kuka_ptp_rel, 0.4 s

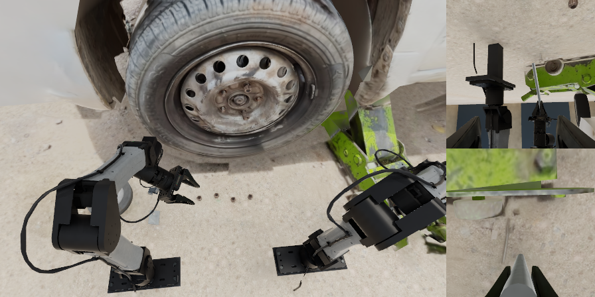R joints -68 90 58 -49 2 16, 108 -532 224, 3 -18 -98, -99 -11 -1, 15. L joints -9 92 55 -65 50 -74, 202 90 258, -25 -73 -63, 95 -33 1, 55. Camera -103 7 993, 53 -3 -85, -9 -100 -2

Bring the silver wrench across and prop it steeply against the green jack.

R: PTP_REL {A1 -0.76, A2 4.92, A3 4.17, A4 0.45, A5 -0.26, A6 -0.98}
R: GRIP(0.0)
L: PTP_REL {A1 -0.13, A2 -0.20, A3 -0.17, A4 0.17, A5 -0.04, A6 -0.29}
L: GRIP(55.2)
